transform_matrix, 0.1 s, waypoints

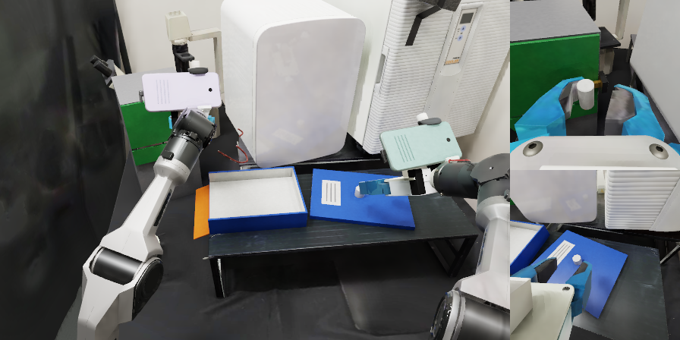R 361 -305 224, 79 15 -59, 19 -98 1, 51. L 612 102 280, 92 4 -38, 4 -100 0, 36. Camera -219 32 744, 79 -9 -61, -12 -99 -1
right matrix: 0.578 0.193 0.793 0.361 0.118 -0.981 0.152 -0.305 0.807 0.006 -0.590 0.224; gripper: 0.051
left matrix: 0.379 0.043 0.924 0.612 0.021 -0.999 0.038 0.102 0.925 0.005 -0.380 0.280; gripper: 0.036

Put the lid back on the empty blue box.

right matrix: 0.579 0.196 0.791 0.361 0.111 -0.981 0.162 -0.305 0.808 -0.006 -0.590 0.224; gripper: 0.052
left matrix: 0.378 0.048 0.925 0.610 0.024 -0.999 0.042 0.106 0.926 0.006 -0.378 0.283
